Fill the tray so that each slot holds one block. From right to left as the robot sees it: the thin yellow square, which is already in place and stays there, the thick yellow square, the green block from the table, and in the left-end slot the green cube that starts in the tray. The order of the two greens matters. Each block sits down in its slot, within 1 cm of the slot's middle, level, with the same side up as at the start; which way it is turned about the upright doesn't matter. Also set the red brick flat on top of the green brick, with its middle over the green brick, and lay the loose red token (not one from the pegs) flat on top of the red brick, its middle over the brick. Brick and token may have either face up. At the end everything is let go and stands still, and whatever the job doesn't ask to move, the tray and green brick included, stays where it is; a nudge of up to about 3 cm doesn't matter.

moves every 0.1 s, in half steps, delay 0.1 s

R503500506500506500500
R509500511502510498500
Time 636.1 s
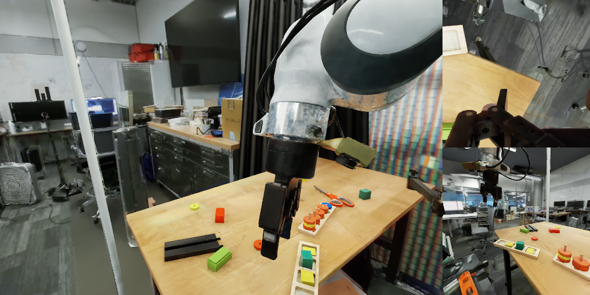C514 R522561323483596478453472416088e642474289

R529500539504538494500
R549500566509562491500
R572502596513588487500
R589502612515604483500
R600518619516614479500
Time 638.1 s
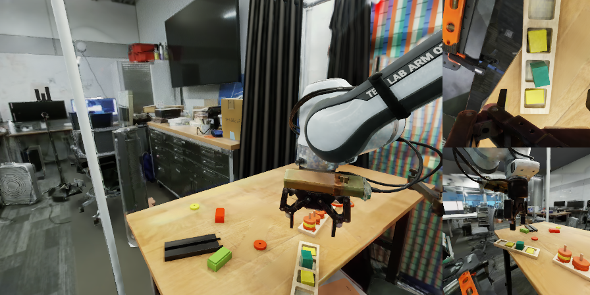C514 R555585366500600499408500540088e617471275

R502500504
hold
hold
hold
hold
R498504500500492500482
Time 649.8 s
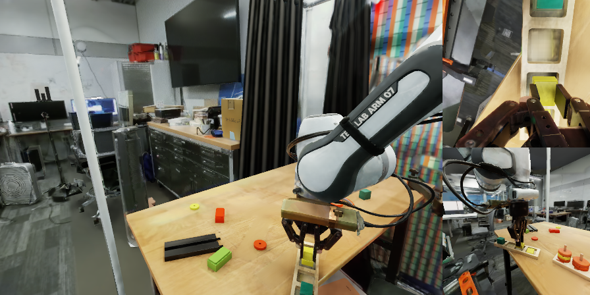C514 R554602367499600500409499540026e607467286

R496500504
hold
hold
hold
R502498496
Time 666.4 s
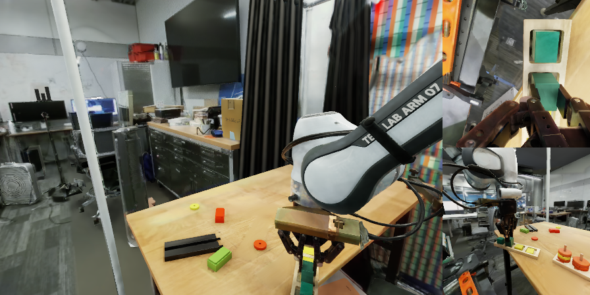C514 R549600355501600498409502541025e613470279

R496514500496500498531
R494512501498500500531
R494496501498500500540
R494480503498500500540
R485450513500498500540
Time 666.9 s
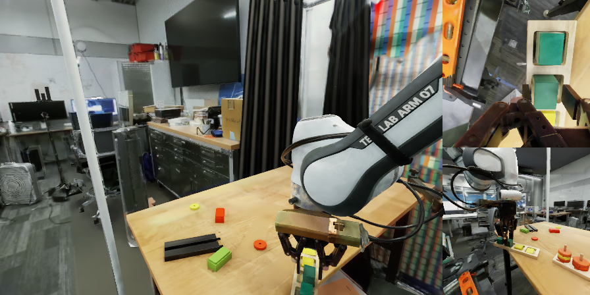C514 R550601354502600496409503541046e612469280

R478420524500496500537
R450426566502490500529
R427446602502484502520
R404474634500478500512
R389500653494474499500
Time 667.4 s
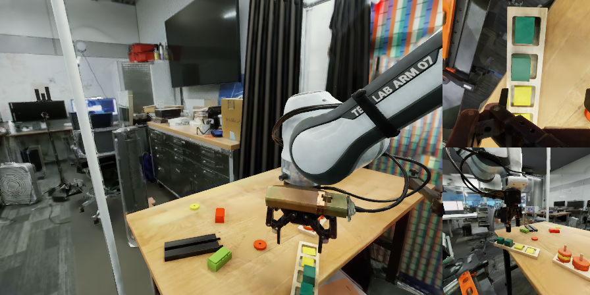C514 R544589362502600500407501538087e611469281

R372516666492472501500
R357528673492472503500
R349534676492472505500
R345534676494472505500
R345536674493472507500
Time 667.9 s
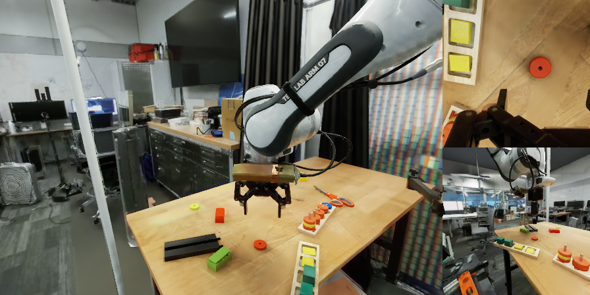C514 R527586391504600502403503523088e597466311

R347538672494472505500
R360560657494474505500
R373584646494476503500
R405608604492482501500
R428624566492486501500
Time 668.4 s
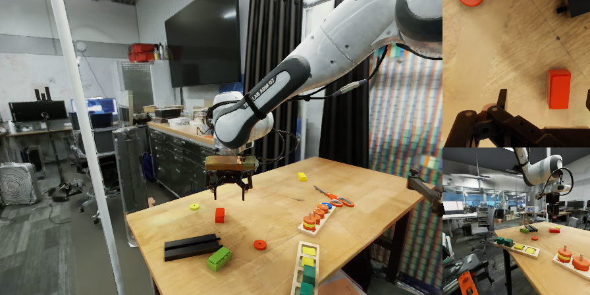C514 R506591419501600503400500509088e587475342

R449606532494490501500
R461580515496492502500
R467550509500494502500
R469532507502494502500
R473526506
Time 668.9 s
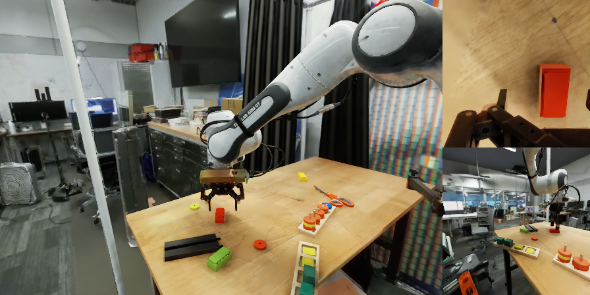C514 R502603425502600499400502506088e582485354

R476526504
R478528502
R480528502
R480526502
R484520503
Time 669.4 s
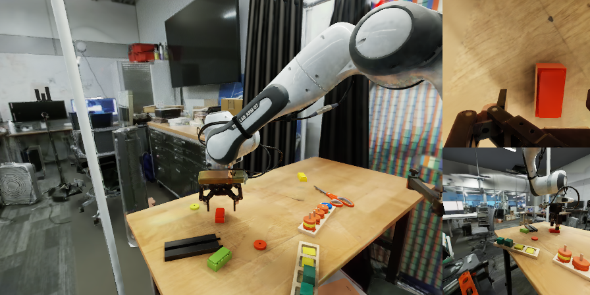C514 R500604425502600500400502504088e581485355

R490512503
R496504504
R500496502
R502494500
R502494498
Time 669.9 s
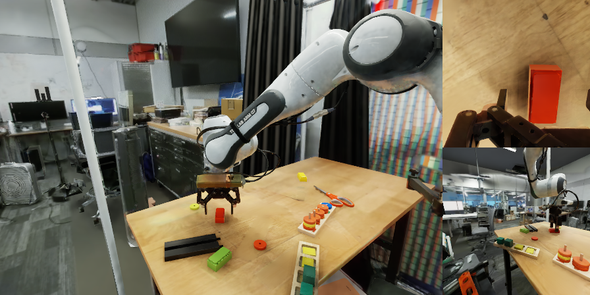C514 R498607426501600500400501503088e580487356

R504496496
R504498496
R504498496
R504498496
R504498496
R504498496
R504498496
R504498496
R504498494
R504498494
R504498494
R502498496
hold
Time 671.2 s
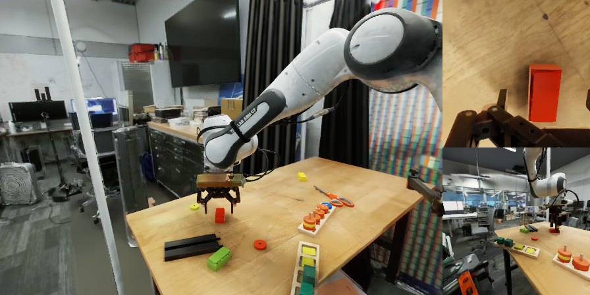C514 R499606426501600500400501503088e580487356

hold
hold
hold
R500502500498502502460
R500502500498502502460
R500502500498502502460
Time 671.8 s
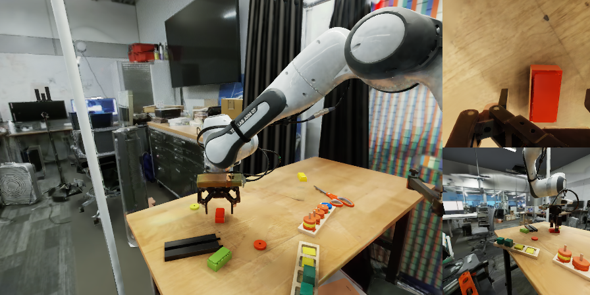C514 R499606426501600500400501503081e580487356

R498502500498502502460
R498502498498500502460
R498502498500500502460
R498502500500500500460
R498502500500500500461
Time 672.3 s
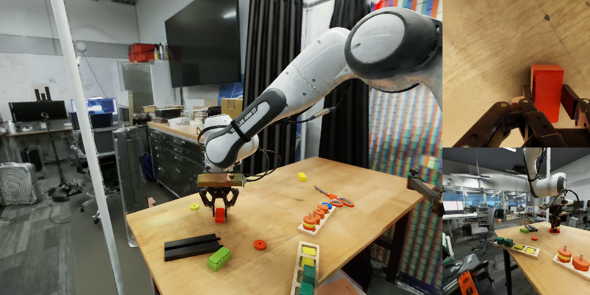C514 R499606426501600500400501504036e580487356

R496490500500500500469
R496478500500500500469
R496440496500500500469
R499404494500502500490
R502400456500516498490
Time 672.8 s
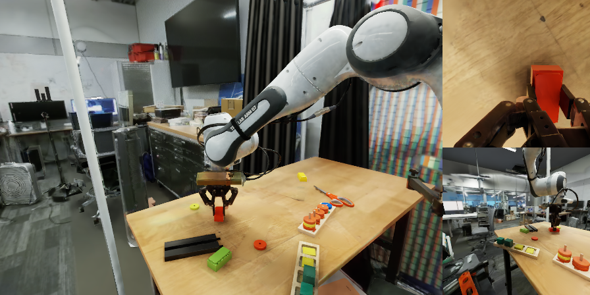C514 R498603425499600500400499504032e581485354

R505410420500528498490
R507442368498546496490
R513472328499560494490
R514488307501568494490
R515494303502572494490
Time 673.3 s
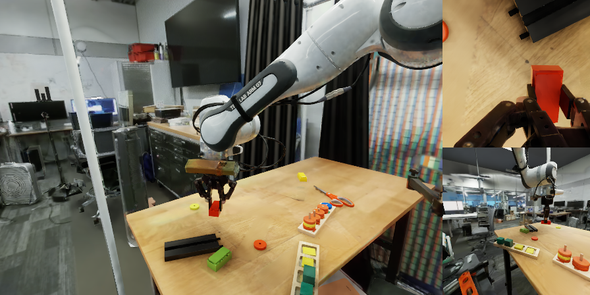C514 R496592407499600497403499526032e584476342

R515504321506570497490
R516512339506566499490
R515526389508550501490
R512536433506534501490
R506530472506522502490
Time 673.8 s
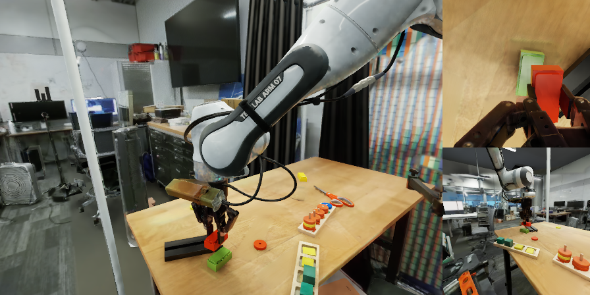C514 R497595375501600498419502558032e586470326

R500522496504514502490
R494508505504508502490
R489502509504506502490
R487498509504504502490
R487498509
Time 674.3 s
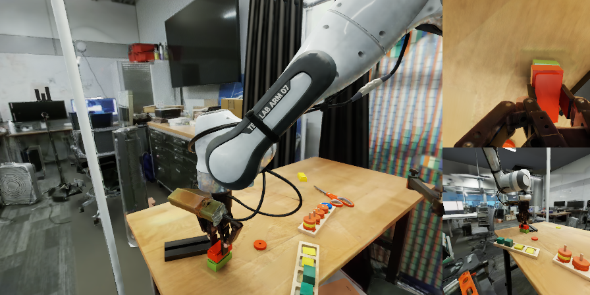C514 R499599372501600498422502563032e586469325

R489498509
R489498509
R491500507
R492500505
R494500503
R494500501
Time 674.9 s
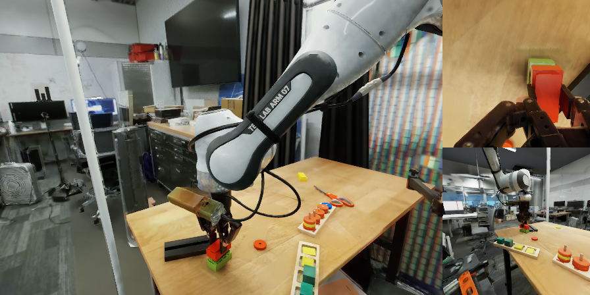C514 R499599373500600499423500564032e586469325

R494500501
R494500501
R496500502
hold
hold
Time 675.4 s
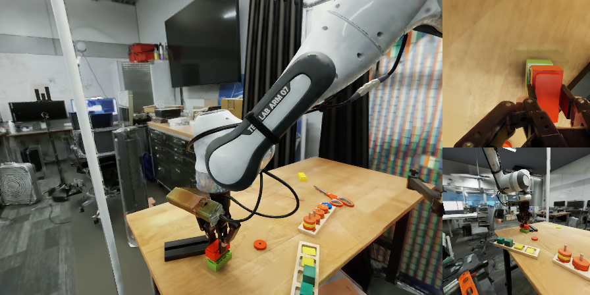C514 R498599373500600500423500564032e586470325

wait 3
R502502496
R502506494
R504508494498500498490
R504508494
R504506496498500498530
R504504498498500498530
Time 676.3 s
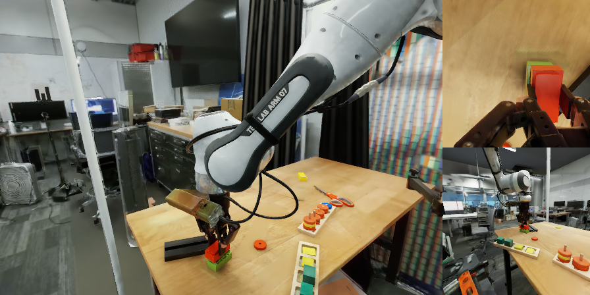C514 R498600373500600499423501564032e586470326

R504488498500500498540
R502472498500500498540
R516442505500500498540
R531416509500500498532
R580432529500500500523
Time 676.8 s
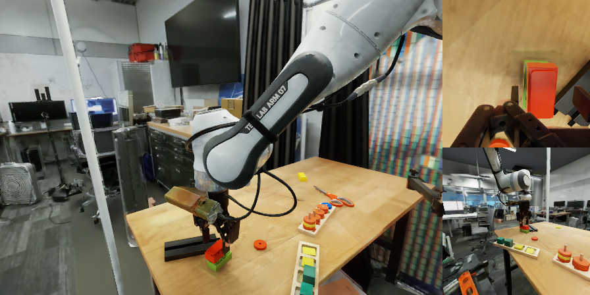C514 R497597374500600499424501564069e586469325

R625460547500498500514
R664518560498498500506
R681564562
R645590544
R602600525
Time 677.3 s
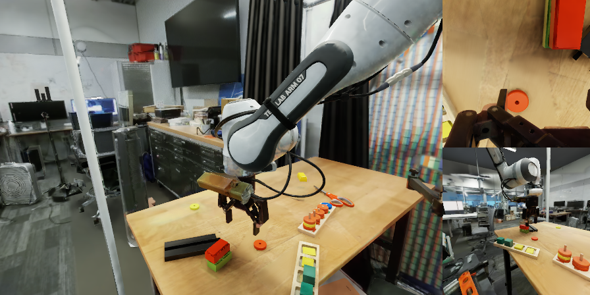C514 R521598387502600499425502566088e592467320

R554576505
R524554496502494502500
R510528497502494502500
R508512499
R508504501
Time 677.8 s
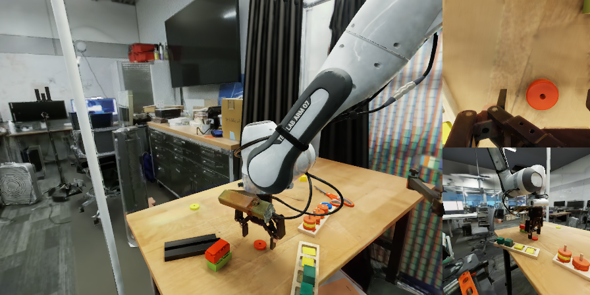C514 R527608387501600498424502565088e592468325

R508502501
R510502501
R510502499
R510502499
R508500499
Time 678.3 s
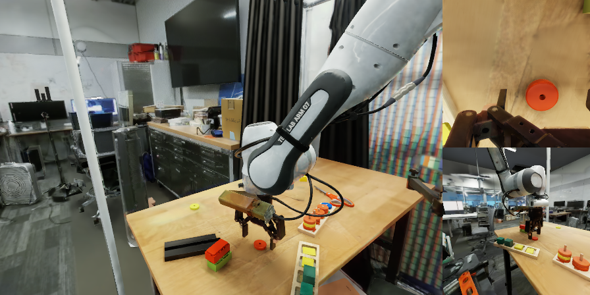C514 R527608387500600499424501565088e592468325

R506498499
R502496498
R502494498
R500494498
R500496498
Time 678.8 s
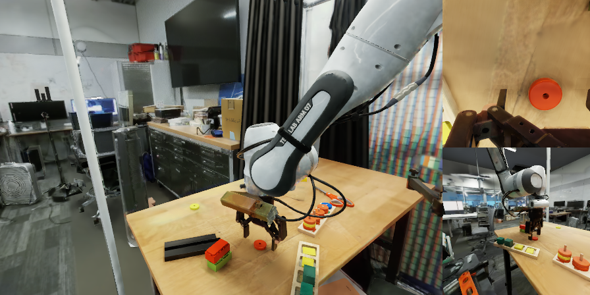C514 R528608387500600499423501564088e592468325

hold
hold
hold
hold
hold
R500500500500502500460
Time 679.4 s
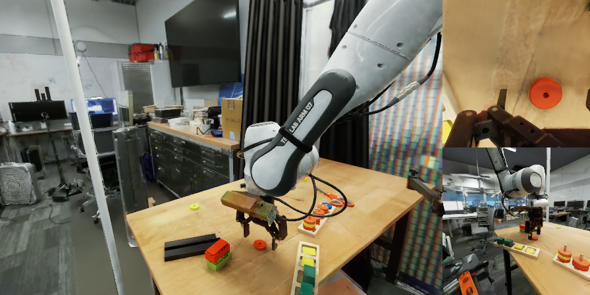C514 R528608387500600500423500564088e592468324

R500500500500502500460
R500500500500502500460
R500500500500502500460
R500502500500500500460
R500502500500500500460
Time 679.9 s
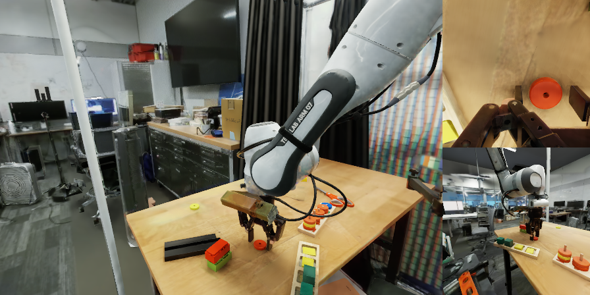C514 R528608387500600500423500564053e592468324

R500502500500500500460
R500502500500500500461
R500492500500500500465
R500482500500500500465
R496444500500500500465
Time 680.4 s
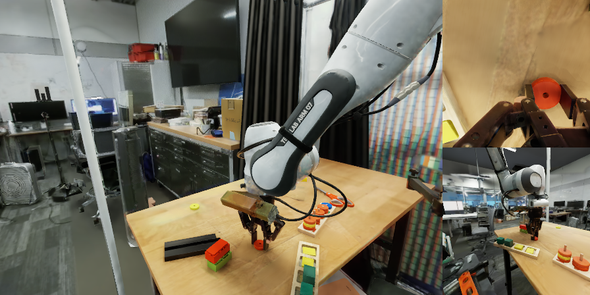C514 R528608387500600500423500564035e593467323

R494406498
R467384481
R441374467
R396406443
R364440426
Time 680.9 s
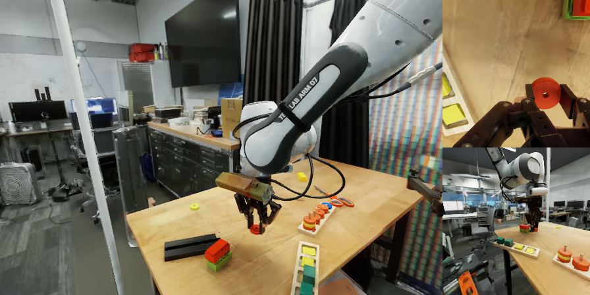C514 R524593386500600502424499564035e595466315

R358482426
R361508432492502497490
R399532459492502497490
R431546480492502495490
R460544499494502498490
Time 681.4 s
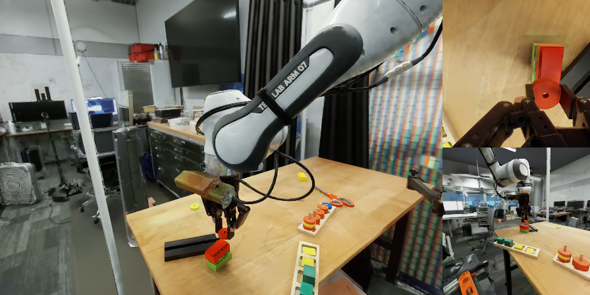C514 R502590373499600502423498563035e591467316

R473534506
R475520506
R479510506
R481502506
R481502506
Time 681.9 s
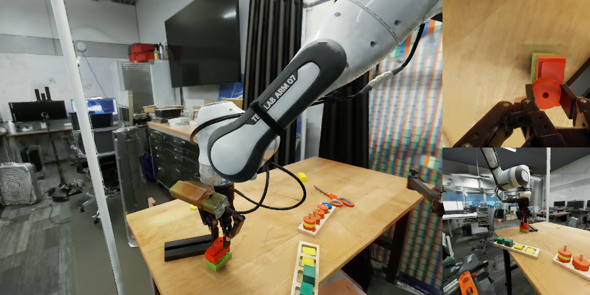C514 R500594373500600500423500564035e589468321

R481502506
R481502506
R484502505
R488504503
R492504501
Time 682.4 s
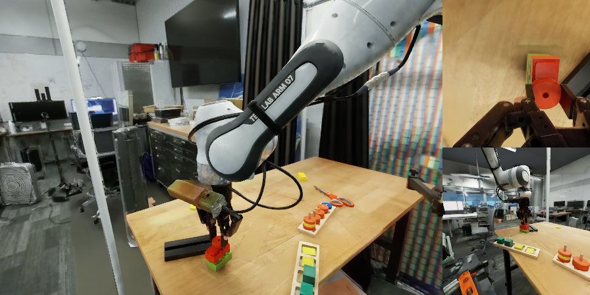C514 R498594373500600500423500564035e588468322

hold
hold
hold
R504498500
R504498498
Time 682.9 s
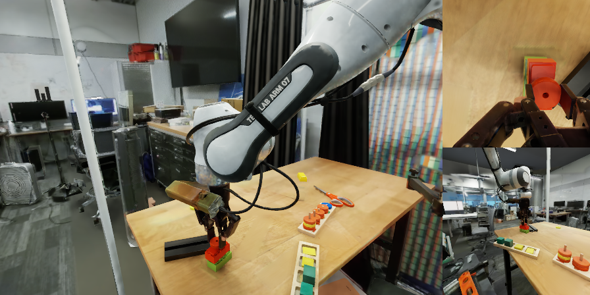C514 R498595374499600500423500564035e587469323

R504498498
R504498498
R504498498
R504498498
R504498498
R504498498
R504498498
R504498498
R504498498
R504498498
R504500498
R504500498
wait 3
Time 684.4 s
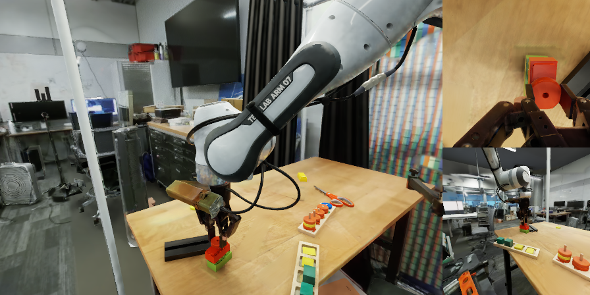C514 R498594373500600500423500564035e588468323

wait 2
R498504500498500498490
R500508498
R500510498
R500510498496500498490
R498510498496500498532
R498508500496500498532
R496494500498500500540
R496480500498500500540
R496438500498500500537
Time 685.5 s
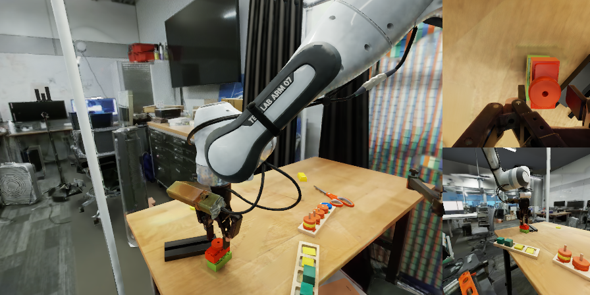C514 R499594373500600500423500564060e588468321

R498398498498500500528
R498394498498500500519
R498406498498498500511
R500442496
R499474494496496498500
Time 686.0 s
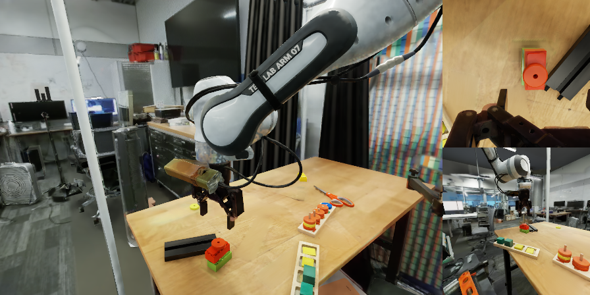C514 R499579374499600502425498566088e592466315

R499494494494496498500
R496500496492496497500
R496500496492496497500
R494500496494496498500
R492500499494496499500
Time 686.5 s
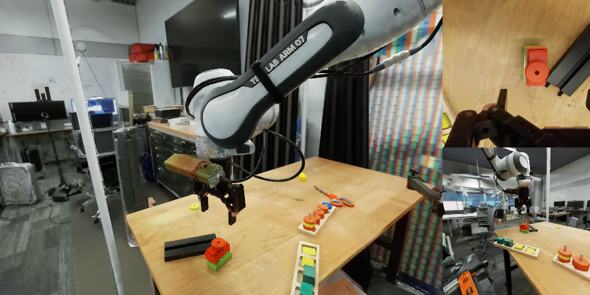C514 R499578373500600502424499565088e593466313

R492500501
R492502501
R496502502
hold
hold
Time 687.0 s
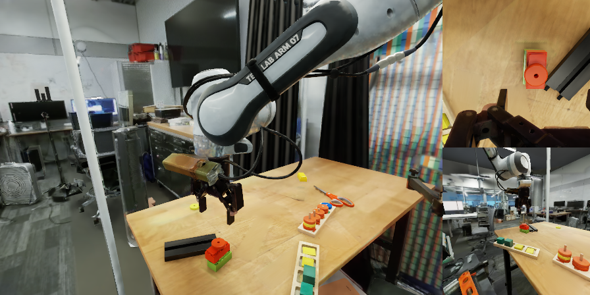C514 R498578373500600499423500564088e592466314

hold
hold
hold
hold
hold
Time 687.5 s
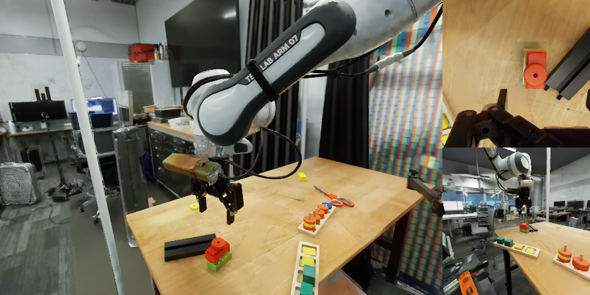C514 R498578373500600499423501564088e592466315

hold
hold
hold
hold
hold
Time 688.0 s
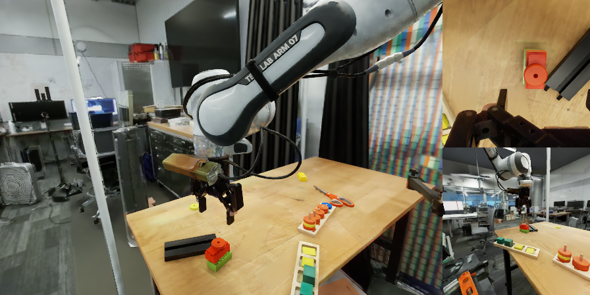C514 R498578373500600499423501564088e592466315

hold
hold
hold
hold
hold
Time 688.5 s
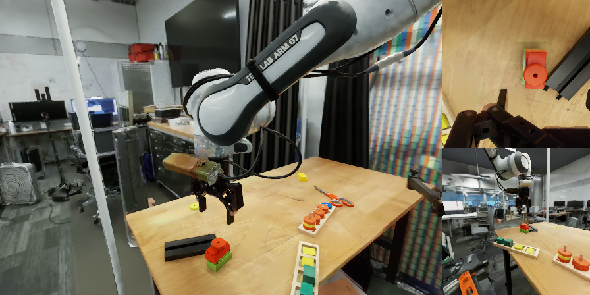C514 R498578373500600499423500564088e592466315

done
